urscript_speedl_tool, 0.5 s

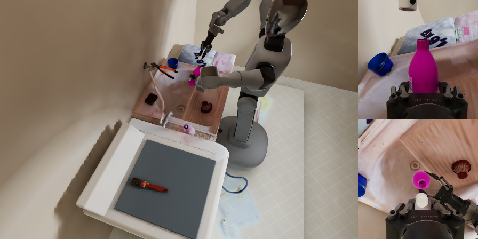R 167 1037 1253, -39 82 -41, 54 -15 -83, 29. L 127 1186 1199, -12 57 81, 92 37 -13, 63. Camera 1261, 0 84 55, 100 0 0

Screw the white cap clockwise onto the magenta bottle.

speedl(in_tool([0.002, 0.000, 0.040, 0.00, 0.00, 0.00]), a=5) # right
rq_move(211) # right
speedl(in_tool([-0.021, -0.031, -0.003, 0.03, -0.05, 0.03]), a=5) # left
rq_move(129) # left
